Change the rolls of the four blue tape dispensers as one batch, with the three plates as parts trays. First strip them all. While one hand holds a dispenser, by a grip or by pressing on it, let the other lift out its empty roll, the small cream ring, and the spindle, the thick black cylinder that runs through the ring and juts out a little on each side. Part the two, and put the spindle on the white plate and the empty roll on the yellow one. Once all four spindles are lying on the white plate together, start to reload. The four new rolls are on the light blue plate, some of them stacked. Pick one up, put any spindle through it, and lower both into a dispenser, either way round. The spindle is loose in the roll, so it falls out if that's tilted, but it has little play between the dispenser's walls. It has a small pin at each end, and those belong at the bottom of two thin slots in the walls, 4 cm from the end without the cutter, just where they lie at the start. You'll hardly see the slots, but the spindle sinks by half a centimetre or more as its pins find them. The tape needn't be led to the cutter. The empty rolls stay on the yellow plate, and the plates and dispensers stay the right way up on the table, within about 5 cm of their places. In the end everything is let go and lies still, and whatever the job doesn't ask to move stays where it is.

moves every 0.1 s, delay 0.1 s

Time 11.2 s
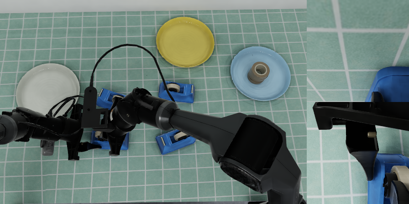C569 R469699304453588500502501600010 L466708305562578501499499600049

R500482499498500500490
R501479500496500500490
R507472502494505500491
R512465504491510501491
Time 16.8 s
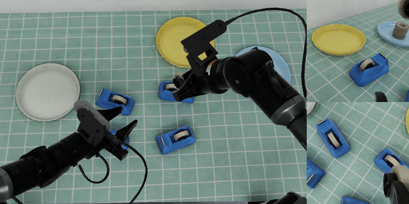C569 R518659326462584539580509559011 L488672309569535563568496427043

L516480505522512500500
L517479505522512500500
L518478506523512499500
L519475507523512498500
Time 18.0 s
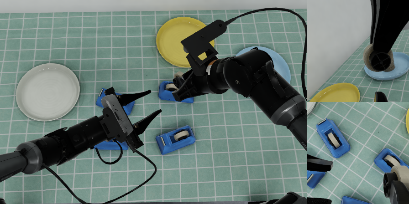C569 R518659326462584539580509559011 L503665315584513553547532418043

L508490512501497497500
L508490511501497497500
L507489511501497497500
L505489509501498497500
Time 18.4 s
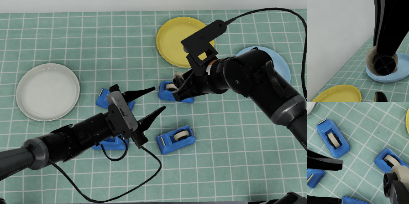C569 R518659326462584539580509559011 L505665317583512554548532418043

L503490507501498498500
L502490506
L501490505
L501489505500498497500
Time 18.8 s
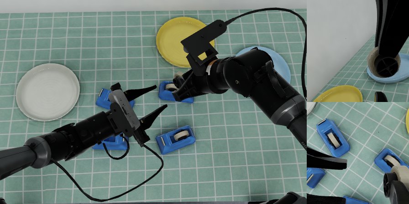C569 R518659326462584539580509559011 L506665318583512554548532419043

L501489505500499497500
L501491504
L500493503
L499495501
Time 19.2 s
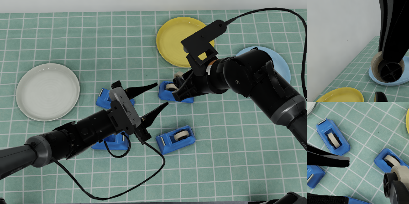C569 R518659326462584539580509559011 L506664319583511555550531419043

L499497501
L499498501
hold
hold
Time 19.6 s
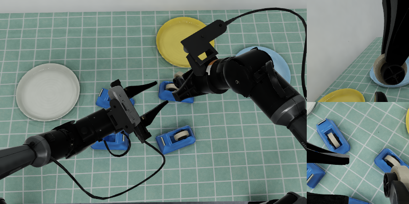C569 R518659326462584539580509559011 L506663319583511555550531419043

hold
hold
L508500504501499499500
L516499509
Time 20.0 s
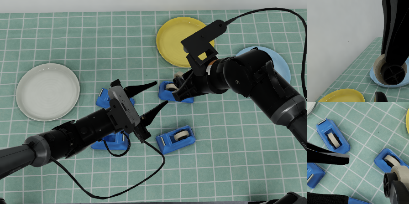C569 R518659326462584539580509559011 L506663320583510555550531419043

L522501513502499498500
L524503514
L521504512
L517503509500499500500
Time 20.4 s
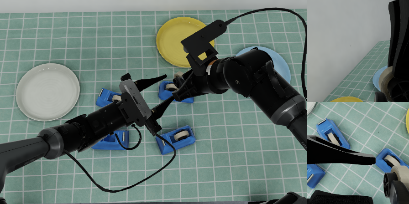C569 R518659326462584539580509559011 L513662324583507556551531420043

L511504506500499500490
L508506504500499501490
L505506502499499501495
L503505500
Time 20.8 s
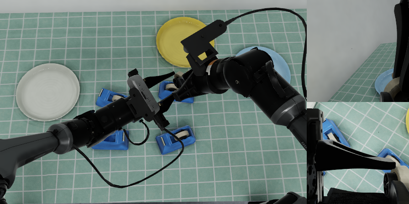C569 R518659326462584539580509559011 L516662326582507557552531421034

L502505499499500501495
L501506499500500501495
L502505499
L501505499
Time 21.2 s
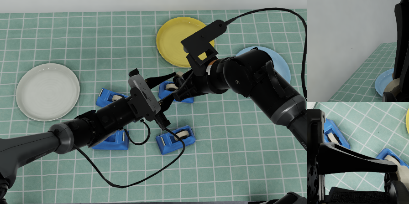C569 R518659326462584539580509559011 L516662326582507557552532421029

L501504499
L501502499
L500501499500500500493
L500501500500500500493
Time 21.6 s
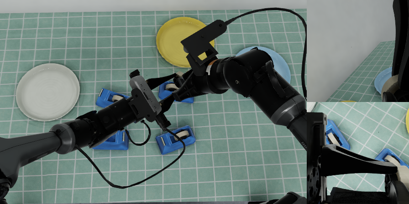C569 R518659326462584539580509559011 L516663326582508557552532421026

hold
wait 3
R503500502 L491500495
R505501504 L483499490
R509501507 L470505490497496505500
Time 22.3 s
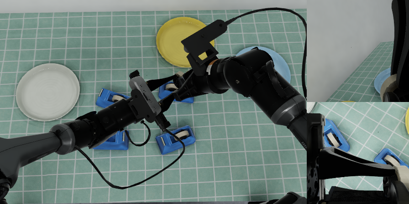C569 R519659327463584539581508558011 L514663324582508557552532421025

R511501509 L462510492495493510500
R508502507 L470509496496494509500
R508505513500500501490 L468511502495492510500
R510508519500502501490 L463513506493490511500
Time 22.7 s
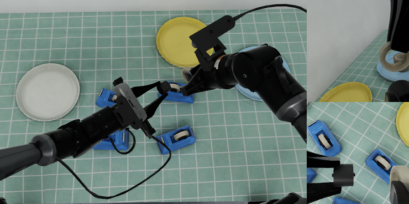C569 R523659329463584540581508558011 L505665322577517561554533423025

R508508519 L467512506494491510500
R507510524501502500490 L465514507493490511500
R506512530501503500490 L461515508492488512500
R505511526 L467512507493490510500
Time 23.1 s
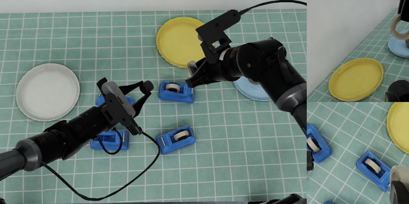C569 R526662336465584541583507555011 L494669325567530568559534426025

R504512528501503500490 L465514508491489510500
R504514531502503500490 L462515509490488510500
R503512527502502501490 L468512507492491509500
R503514529502503500490 L466512508491490509500
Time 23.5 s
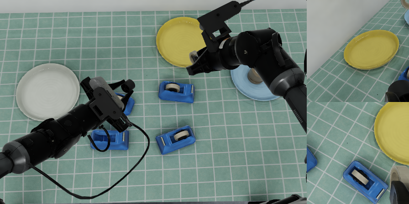C569 R528666345467584544585506552011 L483674328555543572564534431025

R503515532502503500490 L463513509489489509500
R502512526501503500490 L471508507491491507500
R504514528501503500490 L470508509490490507500
R504516532501504500490 L467509511489488507500
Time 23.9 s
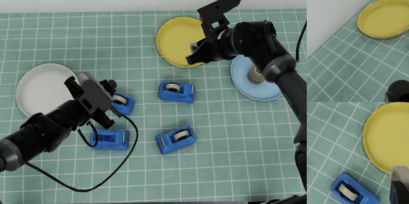C569 R529670354469584545587505549011 L471679330541557571568532434025

R503513526502503500490 L473506509491491505500
R503516528502503500490 L471508509489490505500
R503518532502504500490 L468511510487489506500
R503521538502505499490 L462515512484487506500
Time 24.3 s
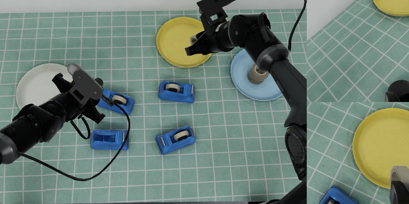C569 R530675362471583547588505546011 L463682333530566568574529439025

R503523539502505499490 L461517511482487506500
R504524538501505499490 L462518511481487505500
R504525538502506499490 L463518510480487504500
R504527537502506499490 L464518510479488502500
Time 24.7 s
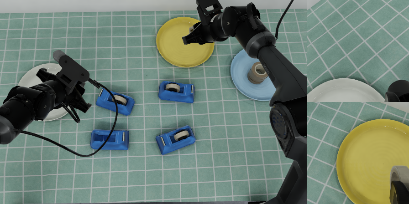C569 R531683374474583549591503542011 L450688337516581557581522446025

R503527535502506499490 L465518509480488501500
R503519524501504500490 L477512505486493501500
R501520518501503500490 L481512503487494500500
R500520515501503500490 L482512503487494499500
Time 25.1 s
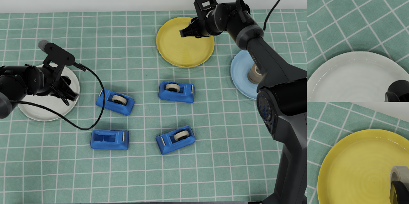C569 R531690383478583551592502538011 L441693340510590543587514452025

R499521515502503500490 L482511503487494499500
R499517511 L486508502490496499500
R499510507 L490508501491497499500
R498505504 L492508500492498498500
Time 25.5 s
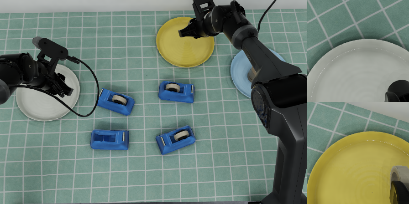C569 R531696386479583552593501536011 L436696341509594533589507456025

R498502503 L493508499492498498500
R498502503 L494507499492498499500
R499502503 L494506500493499499500
R499502503 L494506500493499499500
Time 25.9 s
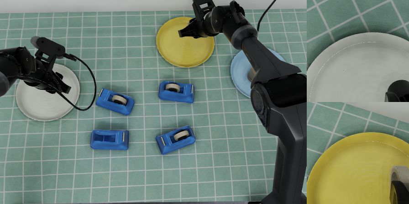C569 R531696386479582553593501536011 L434700342509596526590503457025

R499502501 L494506499493499499500
L496504498495499499500
L497501498497499499500
L498499498
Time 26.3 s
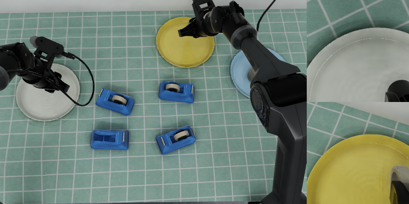C569 R531696387479582553593501536011 L433701342510597522591500459025

L498499498
L499499498
L499499498
L499499499
hold
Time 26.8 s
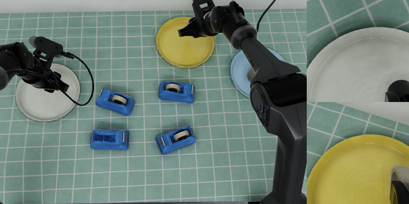C569 R531696387479582553593501535011 L433701342510597522591500459025

hold
hold
hold
R501503500497501503490 L501503501
R502505501495501507490 L502506502
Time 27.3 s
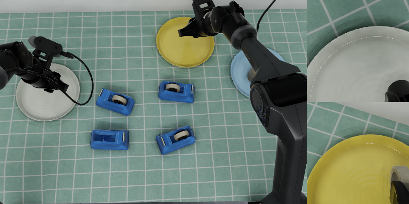C569 R531696387479582553594501535011 L433701342510597521591499459025

R503508501493500513490 L502509503501501500500
R505509501491500517490 L501511503
R504509501491499520490 L501511503
R503508500492499521490 L501511502
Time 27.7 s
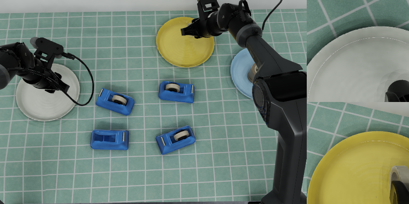C569 R532700387467582546593519533011 L433704342511597521591499458025

R501507500494498521490 L501510500
R500505501496498521490 L500510499
R500505501497498517490 L500509498
R500506501499498512490 L500509498
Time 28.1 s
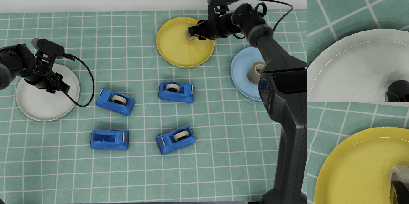C569 R533704387450576541586541530011 L433706343511597522591499458025

R499502501500498507490 L500507498
R499502500500498503490 L500505498
R499501499499499502522 L500503498500500500517
R500501499499499501522 L501503497500500500517
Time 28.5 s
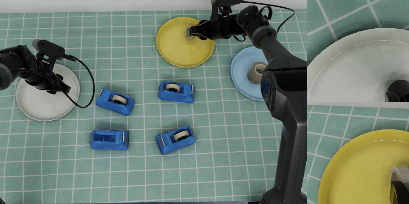C569 R533704388446573542584545530016 L433707343511597522591499458032

R500501499499499501516 L500502498500500501509
hold
R500497500
R500498500
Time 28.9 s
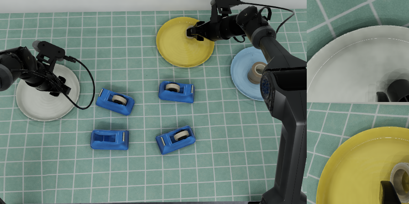C569 R533705387446574541584545530032 L433708343511597522591499458041

hold
R503492498 L498491497501498500500
R504486497 L497482495501496500500
R501478493502498499500 L499479495505490499500
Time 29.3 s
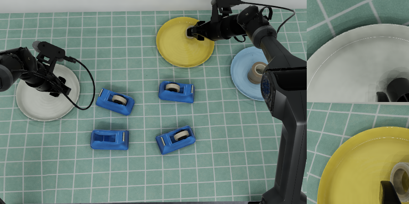C569 R533704387445573540583546531032 L433706342510597523592500460041

R498471489503497498500 L501479496508485499500
R489473479503493494500 L505483495509482497500
R480478471503490492500 L507484497511480496500
R482488476502492493500 L505488499509486497500
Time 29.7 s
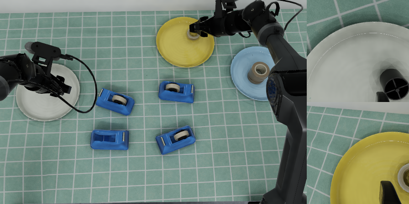C569 R532694383446573541583541536032 L434701340507594532597501477041

R478492474501490493490 L506489498508486495500
R475493470502489492490 L508489496509485494500
R482494475501491493495 L507491497508488495500
R480494473502490493500 L509491497508487493500
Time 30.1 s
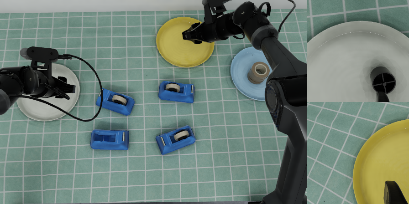C569 R525691375446577535581536546022 L436699338506591541600497493041

R476494470503488493500 L510490496509486492500
R482496476502491494500 L508491498508488493500
R481496476503489494500 L509491497508488491500
R478495473504488493500 L511490496509486489500
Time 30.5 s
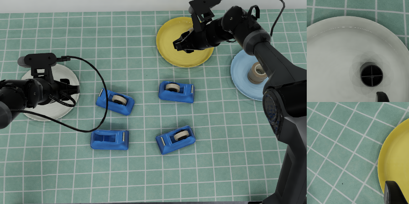C569 R518689367446579530577531556022 L439697337506587549599490506041

R475495468504486492500 L514490494510485486460
R473495466505485491500 L515490494510483484460
R473496467505484492500 L515491494509485483474
R474497467505485492500 L515491494508485482494
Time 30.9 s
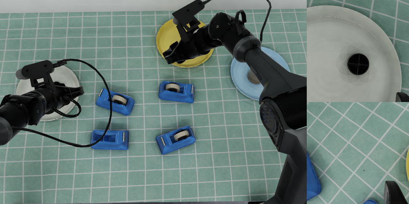C569 R510688356448582524569524569022 L444695333510581558594473522000

R475498468506485493500 L516492495507486481500
R475498469506485493500 L516492495506486480500
R475498470506485493500 L516492495505486478500
R475498470507484494500 L516492494505487478500
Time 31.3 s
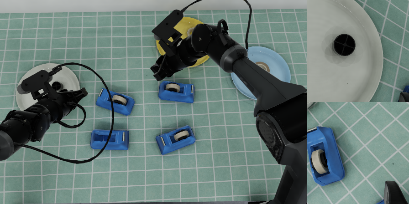C569 R502687346450585518557516580022 L449694331516575564581453534000

R476499470507484494500 L516493495504489477500
R476500471507484494500 L517494495503490478500
R476500472507485495500 L518495495501491477500
R477500474507486495500 L517495496501492479500
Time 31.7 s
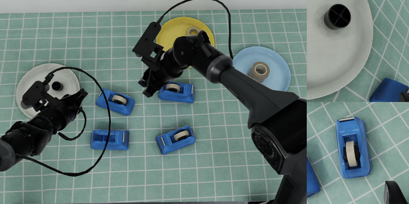C569 R492687335452587514540508591022 L455693328526567569560432543000

R484500482505490497500 L512497498500494485500
R486502485505491497500 L510499499499495488500
R486503487504491497500 L509501499499496489500
R487504489504492497500 L509501499498496489500
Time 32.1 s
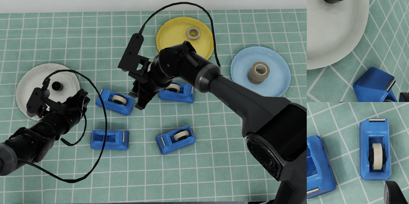C569 R488687330453587511532505595022 L458693327531564570548425546000

R487504490504493498500 L508501499499496490500
R491504494504495498500 L506500500499498493500
R493505498503497499500 L505501501499498494500
R494507502503499499500 L504502502498497493500
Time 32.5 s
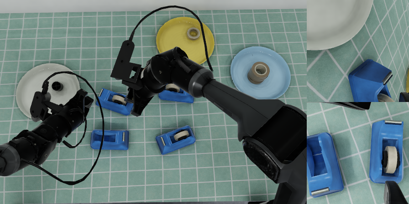C569 R486688327454588510526503596022 L460693327535562571538422550000

R493508504502501500500 L505502502498497493500
R493508504 L505502503498497492500
R492508504 L505503503498497492500
R494505503502501500500 L504502502499498494500
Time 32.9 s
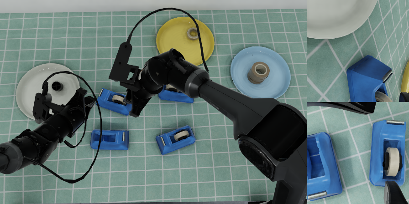C569 R485691328455589510526502596022 L462694328537561570529421553000

R495503502 L502501502500499497500
R496500502
R496500502
R496500501
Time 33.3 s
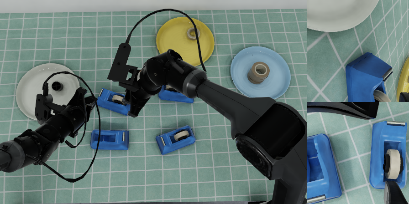C569 R484692328455589511527502596022 L462694328538560570526420554000

R497500501
R498500501
hold
hold
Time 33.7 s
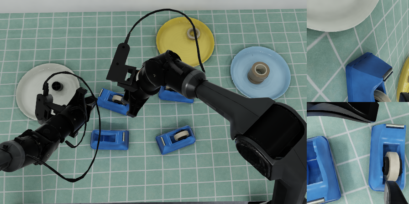C569 R483692328455588512527501596022 L463694328538560570526420554000

hold
hold
R496508501500502500500 L505504510
R492516503500504500500 L510509520
R490520504500505500500 L512513526
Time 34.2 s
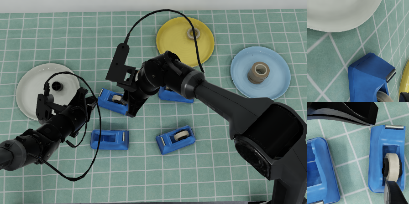C569 R482694328455588513529501596022 L464697330538561569527421555000

R490519504500504500500 L512513525
R493512503 L509509518
R494509504501502501500 L504509510
R494508504501502501500 L501509505
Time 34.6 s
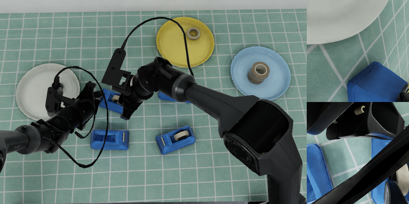C569 R480700329456589514532501595022 L467701335539560570528420554000

R495506503 L500508503
R497503502 L498508500
L497508499498498502500
R498501501500501500491 L497508498497498502500
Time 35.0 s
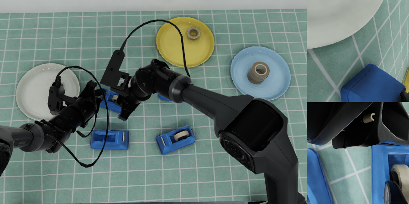C569 R479702329456588515534501594022 L467701337540557572526418551000

R497503501500501501491 L497508497497498502500
R498503501500500501495 L497508497497499502500
R499503500 L497508497497499502500
R499503500500500500492 L497508497497499502500
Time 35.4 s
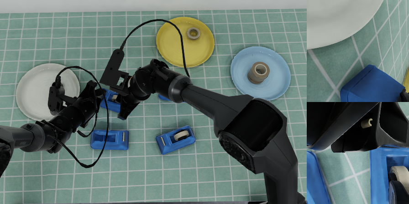C569 R478702330455588516534500594014 L467701337539557572526418551000

R499503500499500500493 L497507497497499501500
R500504499 L498507497497499501500
R500504499 L498506498
R500503499 L498506498
